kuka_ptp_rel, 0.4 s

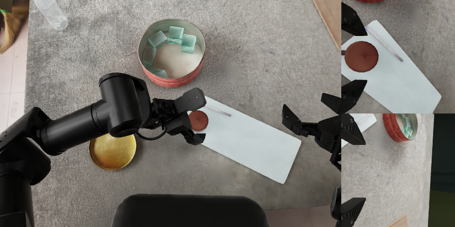R joints 28 -11 -33 -155 -5 68 43, 372 -336 157, 77 23 -60, 28 -96 -1, 108. L joints -44 32 -62 -119 55 75 2, 338 -62 36, 15 -48 -86, -95 -31 0, 94. Camera 143 1 854, 26 3 -96, 1 -100 -3

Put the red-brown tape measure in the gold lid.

L: PTP_REL {A1 -0.07, A2 0.02, A3 -0.67, A4 0.23, A5 -0.39, A6 -0.57, A7 0.11}
L: GRIP(87.9)
